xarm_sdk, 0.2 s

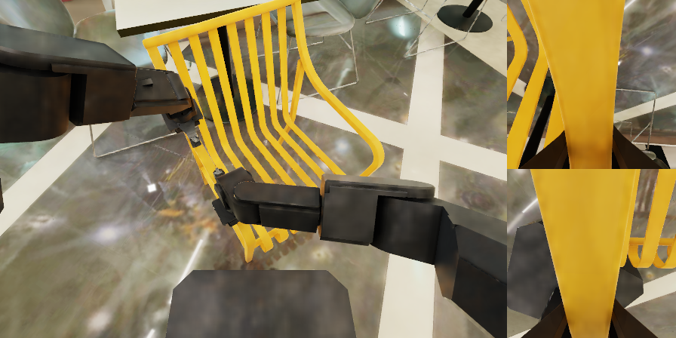R 402 64 549, -10 1 -100, 51 -86 -6, 27. L 691 236 580, 30 12 -95, -47 88 -3, 27. Base. Camera 217 22 1138, 49 0 -87, 0 -100 0
right.set_servo_cartesian([401.9, 64.3, 548.9, -176.5, 4.5, 31.1])
right.set_gripper_position(233)
left.set_servo_cartesian([690.8, 235.6, 580.4, -178.0, 18.8, -151.5])
left.set_gripper_position(231)
base.move(0.0, 0.0, 0.0)

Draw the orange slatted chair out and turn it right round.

right.set_servo_cartesian([402.9, 83.1, 547.6, -176.0, 4.6, 29.2])
right.set_gripper_position(0)
left.set_servo_cartesian([697.5, 246.2, 579.9, -177.7, 18.9, -152.3])
left.set_gripper_position(0)
